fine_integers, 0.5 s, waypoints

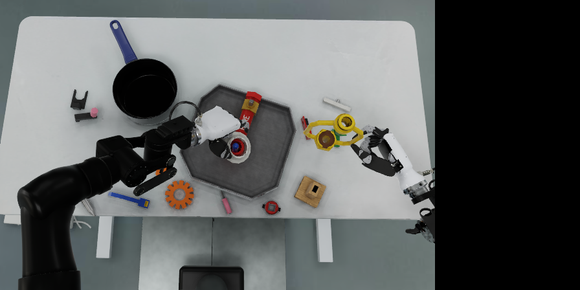R 407 -312 142, 22 94 26, 97 -23 0, 10, tips -54 122 195, -56 171 188, -64 128 153, -84 130 144, -104 131 134. L 426 -54 32, -38 -60 -70, 83 -56 3, 67, tips 39 109 194, 39 196 189, 56 131 159, 76 134 150, 96 137 141. Camera 181 -6 993, 24 0 -97, 2 -100 0
40701,-31170,14244,-11615,-9159,-15083,973,-5403,12189,19533,-5604,17050,18775,-6355,12831,15266,-8399,13047,14421,-10357,13088,13383,42612,-5399,3202,22993,12003,-9388,6668,3866,10926,19430,3936,19616,18911,5567,13058,15910,7574,13450,15024,9558,13746,14087

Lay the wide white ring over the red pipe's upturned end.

40688,-31182,14245,-11632,-9150,-15084,0,-5381,12185,19540,-5606,16997,18778,-6355,12831,15266,-8399,13047,14421,-10357,13088,13383,45873,-4042,4739,22981,11985,-9385,7129,3866,10958,19429,3938,19613,18913,5567,13058,15910,7574,13450,15024,9558,13746,14088
